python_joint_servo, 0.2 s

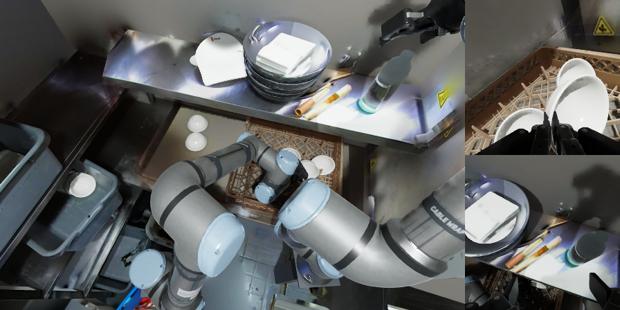R joints 44 -102 42 -53 -69 -43, 373 -356 746, 51 -1 -86, 2 -100 3, 88. L joints -135 -115 -98 -177 -89 -155, 395 -284 143, 61 -63 -48, -79 -49 -37, 6. Camera -86 38 1063, 51 -3 -86, -5 -100 0
right.servo_j([0.770, -1.779, 0.735, -0.926, -1.202, -0.754])
right.gripper.move(0.088)
left.servo_j([-2.357, -2.000, -1.705, -3.084, -1.562, -2.702])
left.gripper.move(0.006)

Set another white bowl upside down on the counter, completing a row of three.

left.servo_j([-2.351, -1.857, -1.757, -3.081, -1.669, -2.566])
left.gripper.move(0.000)
